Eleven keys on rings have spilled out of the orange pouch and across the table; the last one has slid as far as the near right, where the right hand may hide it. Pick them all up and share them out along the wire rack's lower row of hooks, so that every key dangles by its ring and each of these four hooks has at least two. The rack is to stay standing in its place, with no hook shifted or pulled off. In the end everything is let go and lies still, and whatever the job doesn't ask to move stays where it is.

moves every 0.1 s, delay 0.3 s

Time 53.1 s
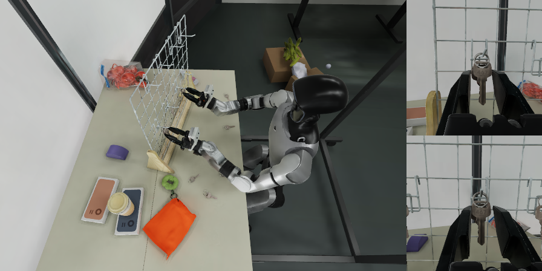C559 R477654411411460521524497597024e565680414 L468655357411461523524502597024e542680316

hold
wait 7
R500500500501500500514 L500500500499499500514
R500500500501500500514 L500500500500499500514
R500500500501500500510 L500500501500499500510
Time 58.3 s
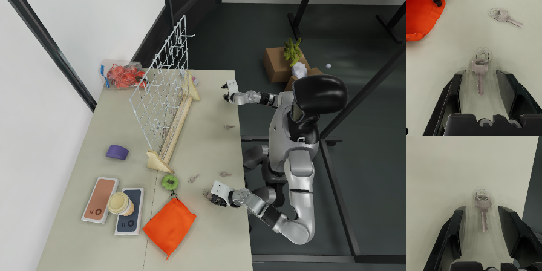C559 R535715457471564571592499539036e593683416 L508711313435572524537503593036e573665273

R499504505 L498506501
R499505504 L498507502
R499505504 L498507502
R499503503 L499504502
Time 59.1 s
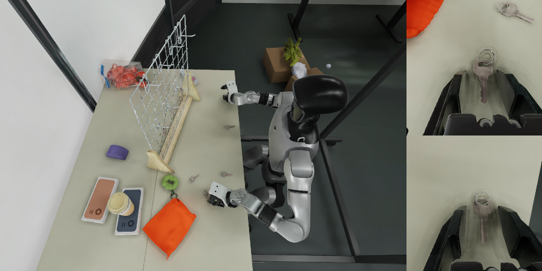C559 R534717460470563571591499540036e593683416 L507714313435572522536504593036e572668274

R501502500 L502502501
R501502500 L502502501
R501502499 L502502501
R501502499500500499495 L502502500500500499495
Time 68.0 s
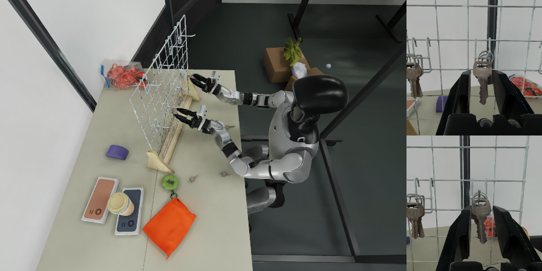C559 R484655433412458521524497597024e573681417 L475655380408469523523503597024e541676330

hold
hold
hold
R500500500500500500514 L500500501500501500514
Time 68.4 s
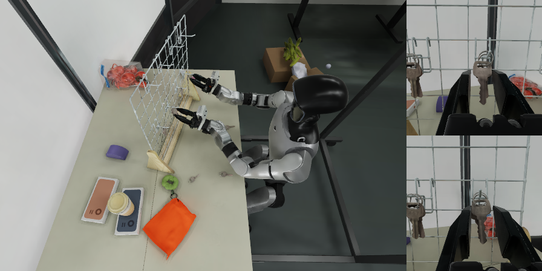C559 R484654433412457520524497597024e573681417 L475655380408469523523503597024e541676330

R500500500500500500514 L500500501500501500514
R500500500500500500510 L500500500500500500510
hold
hold
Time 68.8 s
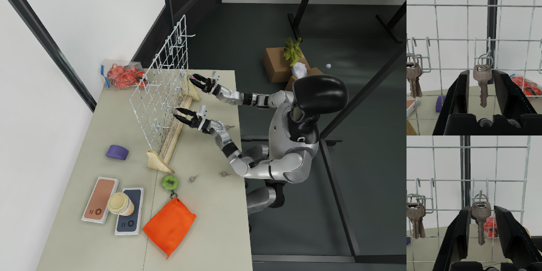C559 R484654433412457520524497597036e573681417 L475655381408469524524503597036e541676330

hold
hold
R511502497500499496500 L511502497499500496500
R521504494499498493500 L522504494498501492500
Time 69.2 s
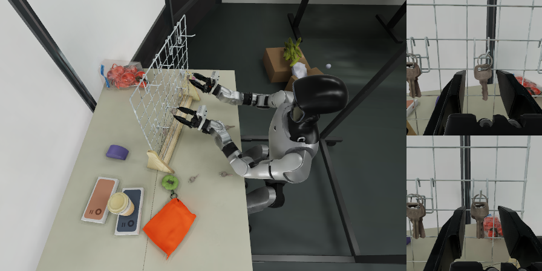C559 R484654433412457520524497597036e575681417 L475655381408469524524503597036e541677329

R535512487498495486500 L539512485496502485500
R543517483497493481500 L549520480494503480500
R544529477497491475500 L553533470492503475500
R540535473496490472500 L553541464491504471500
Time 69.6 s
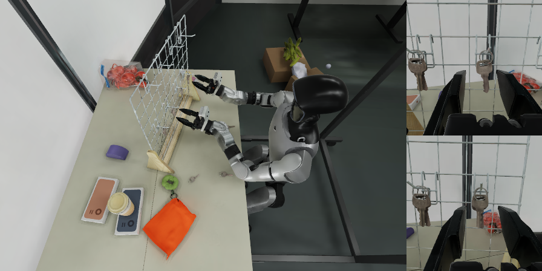C559 R492660430406470517520494598036e585678420 L483659377405481525524503597036e544681322

R537541472496490470500 L551547458490504468500
R537543473496490469500 L550547456490503468500
R538545474496490469500 L550548456490503468500
R538546475496490468500 L550550455490504467500
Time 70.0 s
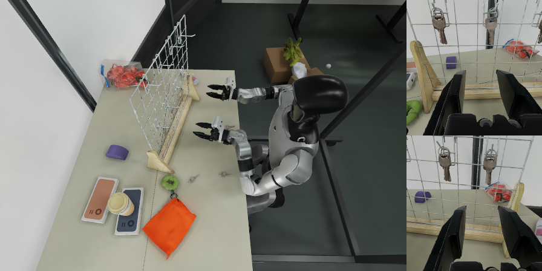C559 R506675421400505506506493600036e601669424 L499674364406518527529504596036e553688311

R538547475496490468500 L550550455490504467500
R539548475496490467500 L551550455491504467500
R538547476497492469500e494475508 L547545461492503470500
R537545478497493471500e489481509 L542540466494502474500
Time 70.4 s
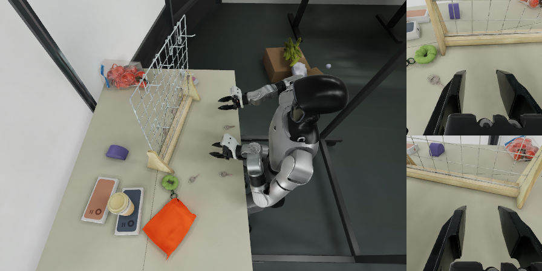C559 R519693412410542494491497600036e606659427 L515691349421556525532503595036e564690301

R531537484497495477500 L531529477496502481500
R526530489497497482500 L523521482498501486500e512484475
R516518495499499489500 L513511492499501492500e504488483
R510511499499500494500 L509507496500500495500
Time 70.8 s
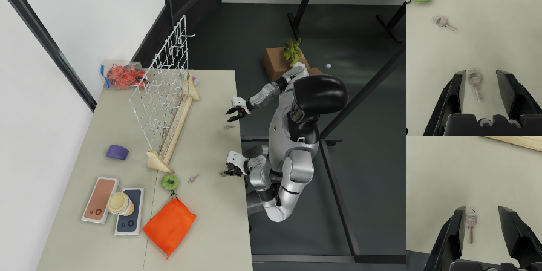C559 R530707404427566484482503598036e604653429 L527704338440577521535502594036e571687291

R506506502500501496500 L507504502502500496500
R505505502 L505504499
R504504503 L505504498
R504504502 L504504498
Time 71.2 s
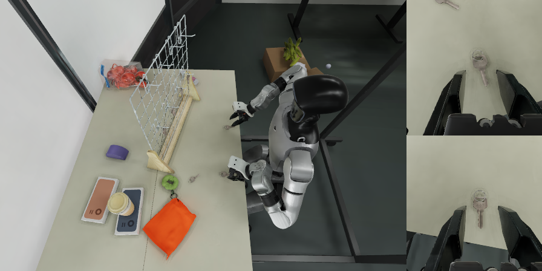C559 R532709403430570483480505598036e603653430 L528705336443579521536501593036e572684287

R504504502 L503503498
R502502502 L502502499
R501502501 L502501499
hold
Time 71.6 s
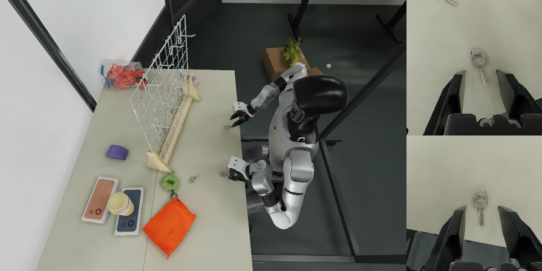C559 R533710403431571483481505598036e603653430 L529706336444580521536500593036e573684287

hold
hold
hold
hold
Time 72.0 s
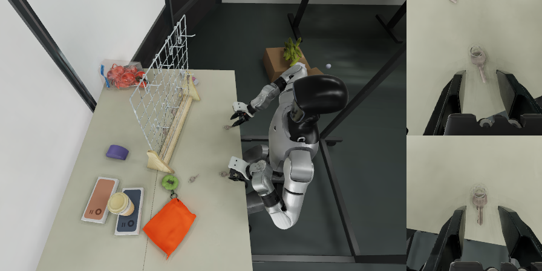C559 R533710404432571484481505598036e603653430 L529706336445581522536499593036e573684287

R495505499 L495506501500499500500
R492510498 L491511502500498501500
R493512498 L490512501
R498514499 L493512500
R498512500 L494511500498499500500
R497511500 L495511501
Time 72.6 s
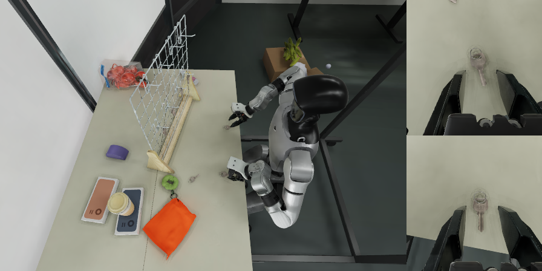C559 R530713403431571483481506598036e601656430 L527709337444580521534499594036e573686288

R497510499 L495510501
R498507499 L496507501
R499507500 L496507501
R499507500 L497507501
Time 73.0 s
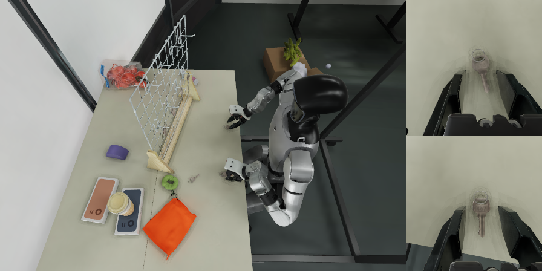C559 R529716402432571483482506598036e600660429 L526712337444581520533500594036e574687289

R498506500 L497507501
R498504499 L498505500
L499503500
hold
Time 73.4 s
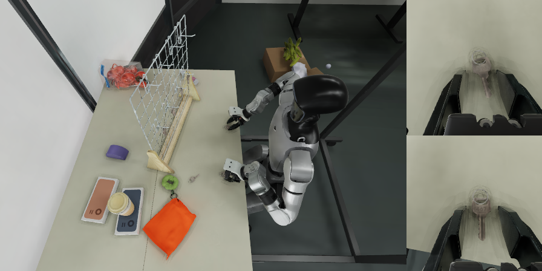C559 R529718403432571484482505598036e599662429 L525714337444581520533500594036e574687290

hold
hold
hold
hold
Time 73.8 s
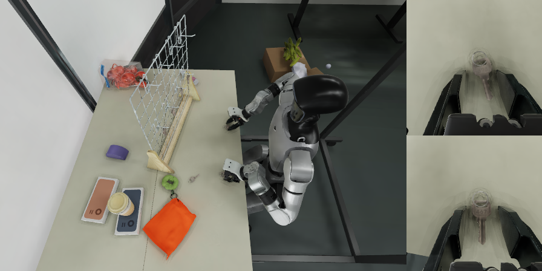C559 R528718403431571484482505598036e599662429 L524714337444580520533500594036e574687290

hold
R501501500500500500495 L501501500500500499495
R501501500500500500495 L501501500500500499495
R501501499499500500493 L501501500500500499493
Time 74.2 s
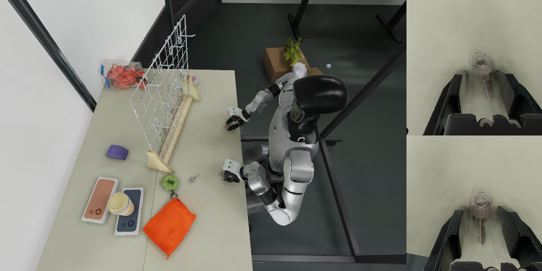C559 R528718403431571484482505598036e599662429 L524714337443580520533500594036e574687290

R502500499499500499493 L501501501500500499493
R502500499499500499493 L502501502500501499493
R501500500500500499493 L502501502501501499493
R501500499500500500493 L502501503501501499493
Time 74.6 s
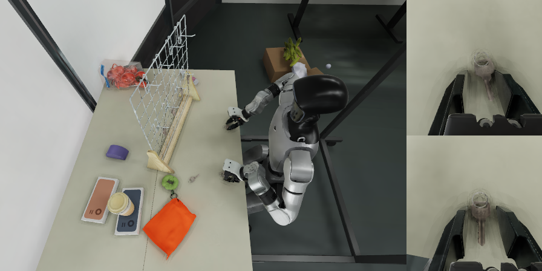C559 R528718403431570484482505598029e599662429 L524714336443580518532501595029e574687290

R501500499500500500493 L502501502501501499493
R501500499500500500493 L502501502500501499495
R500500499500500500495 L502501501500501500495
R500500500500500500506 L502501501500501499506
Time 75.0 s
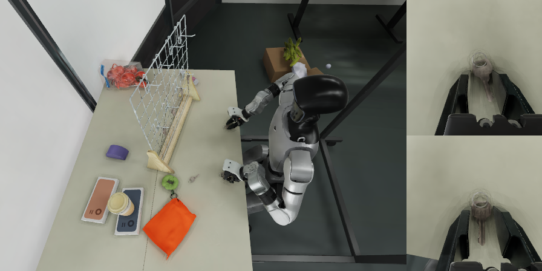C559 R528718403431571484482505598024e599662429 L524714337443580518532501595024e574687290

R501489500501501504500 L503490501501501503500
R502478500501502507500 L504480501502501505500
R487458501502505518500 L490461507505500514500
R467440503502507529500 L473446512507499522500
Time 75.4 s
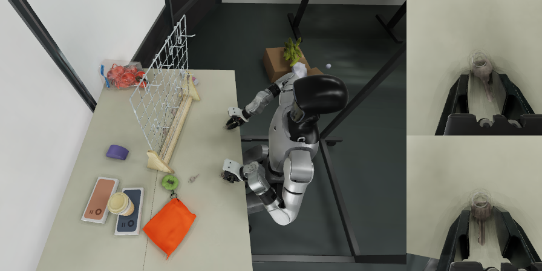C559 R530718402432571484483505598024e601661428 L525713337443580519533500595024e573687290

R456432504503509535500 L460438518509498528500
R456433506504510536500 L455437519509498530500
R457434506504510536500 L452437518509497532500
R460436506503510535500e481523496 L451437516509496532500
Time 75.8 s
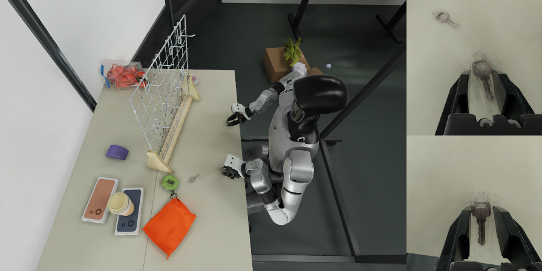C559 R524704403417555490489500599024e602662428 L519699341429566525534501594024e570687292

R462438506503510534500e474524496 L452438516509496531500
R464440507503511534500 L451437516510496531500e469490513
R465442508503511534500 L452437516510496531500e469488513
R465441507504511534500 L453437516510497531500
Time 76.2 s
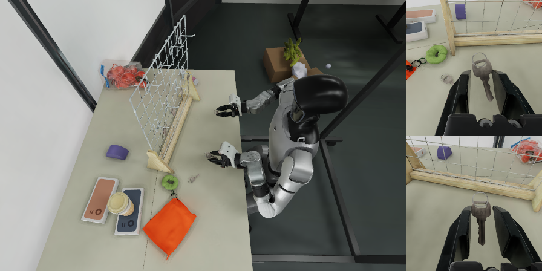C559 R509681405402517502501495600024e597670425 L504679347410534528531503595024e560687297

R468445507504510531500 L459444514508497528500
R472450506504510527500 L465450511507497525500
R480462506503507520500 L475461507506497519500
R485470504502505516500 L482468504505498514500
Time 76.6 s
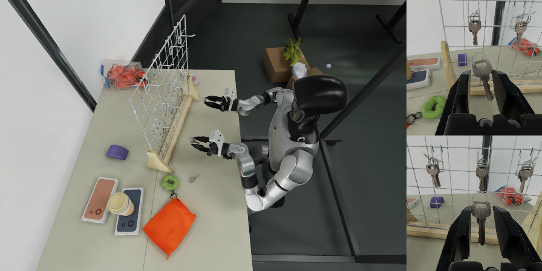C559 R495658407404476515517496599024e584679421 L487659354404497528528503596024e550683302

R493481503501503510500 L490477501503498509500
R498486501501501507500 L496483499502499506500
R501490500501500504500 L499486499502499505500
R501489500500500504500 L500486499502499504500
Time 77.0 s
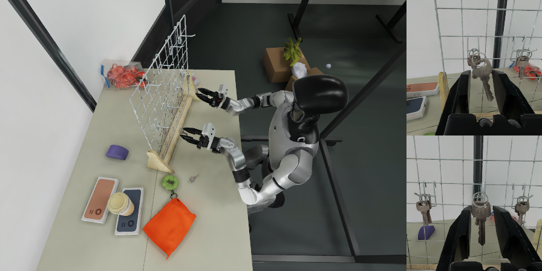C559 R491651408409463520523497597024e576681418 L482653356405485526526503597024e546682306

R501490500500500504500 L500487498501499504500
R501490500500500504500 L500487498501499504500
R501491500500500504500 L500490498501499503500
R501493500 L500492498
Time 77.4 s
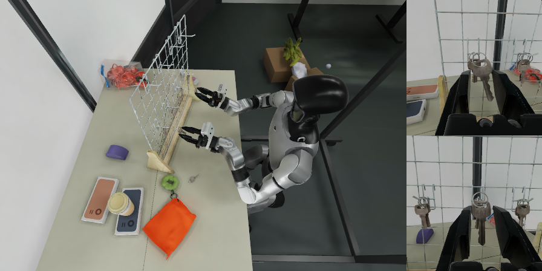C559 R491651408410462520523496597024e575681417 L482652356405484526526503596024e545681306

R500496501 L501495500
L501497500
hold
hold
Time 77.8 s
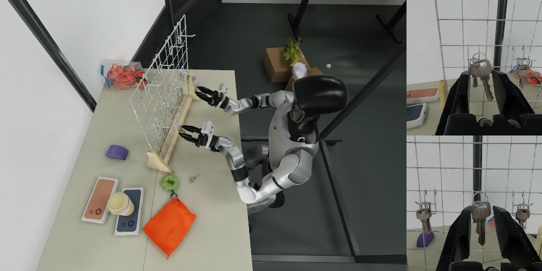C559 R491649408411459520523497597024e575681417 L482650356405482526526503597024e545681306

hold
hold
R495502501 L495502501
R491504502 L491504502
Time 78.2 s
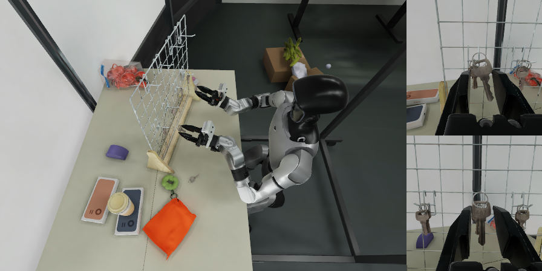C559 R491649408411459520523497597024e574681417 L482649356405481525525503597024e545681307

R490505503 L489505502
R492505502 L492505501
R493505501 L493504501
R493505500 L493504502500499500500
R492505500 L492504502
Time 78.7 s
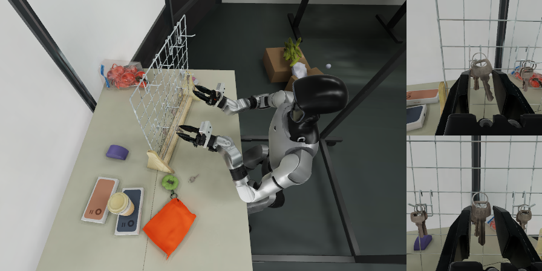C559 R488649410411459521524497597024e573682416 L479650356405481525524503597024e544681308

R492505500 L492504502
R494504500 L494504502
R497503499 L497503502
R499501498 L499502502
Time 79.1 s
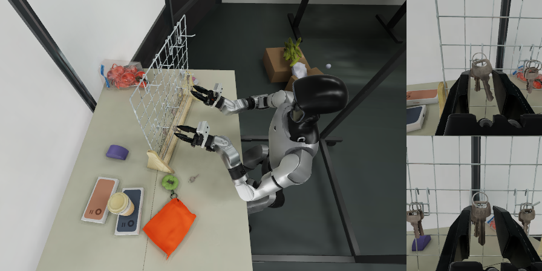C559 R486650410411459521524497597024e571682416 L477651356405481523523502597024e544680308

R499501498
R499501498
R499501498
hold
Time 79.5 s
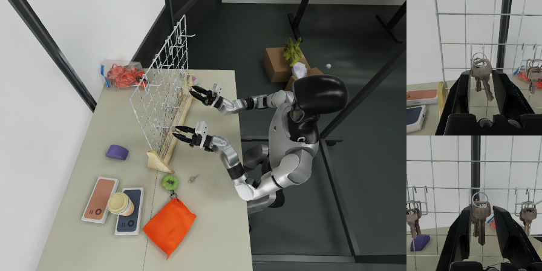C559 R485651411411459521524497597024e571682415 L476652356404481523523502597024e543680309

hold
hold
hold
R499501500 L499500501
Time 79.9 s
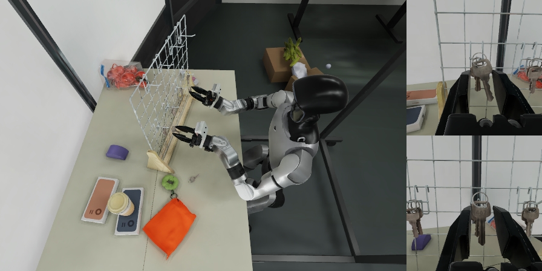C559 R484651410411459520523497597024e570682415 L476652357405481524524503597024e543680309

R498501500 L498501501
R497502501 L497502502
R496502501 L497502502
R496502501 L497502502
R496502501 L496502501
R497502501 L496501500
R497502501 L496501500
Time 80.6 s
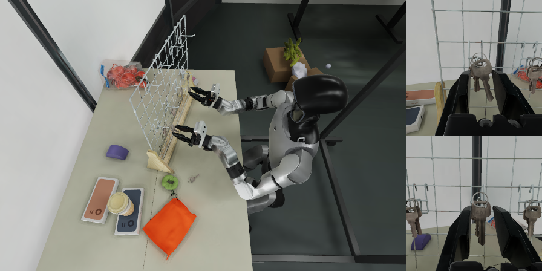C559 R483652410411459520523497597024e570682415 L475652357405482524524502597024e543680310

R497501501 L497502500
R496501501 L496502500
R495502501 L495502501
R495503501 L494503501
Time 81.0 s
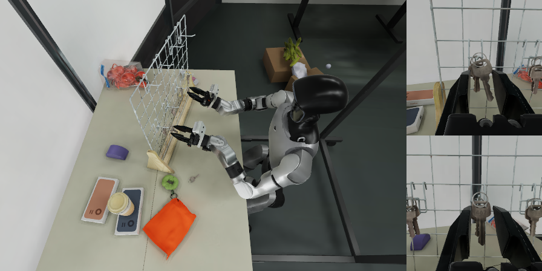C559 R482653411411459520523497597024e569682414 L473653358405482524524503597024e543680310

R494504501 L494503500
R494504501 L494503500
R494503502 L493502501
R494501502 L493500501
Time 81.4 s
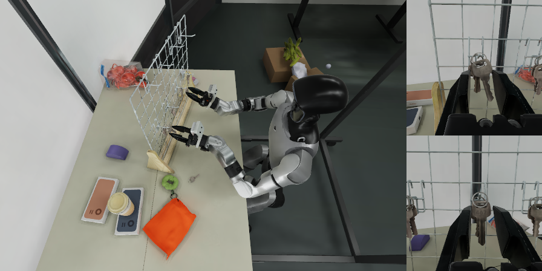C559 R480654411411459520523497597024e568682413 L472654358405482524524503597024e542680311

R496500501 L495500500
R498500500 L498499500
L499499499
hold
